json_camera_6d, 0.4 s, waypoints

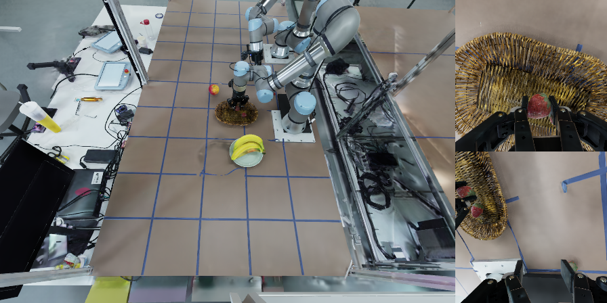R 202 -476 1271, 16 78 61, 27 -62 73, 54. L 61 -282 1267, -4 48 88, 97 -21 16, 32. Camera 1030, 4 -48 -88
{"right": {"position": [0.202, -0.476, 1.271], "rotation": [-0.949, -0.048, 0.313, 0.273, -0.625, 0.732], "gripper": 0.054}, "left": {"position": [0.061, -0.282, 1.267], "rotation": [-0.259, -0.853, 0.453, 0.965, -0.209, 0.158], "gripper": 0.032}}

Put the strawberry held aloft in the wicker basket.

{"right": {"position": [0.328, -0.437, 1.361], "rotation": [-0.905, -0.389, 0.170, 0.423, -0.788, 0.448], "gripper": 0.054}, "left": {"position": [0.061, -0.282, 1.267], "rotation": [-0.260, -0.853, 0.453, 0.965, -0.209, 0.159], "gripper": 0.000}}
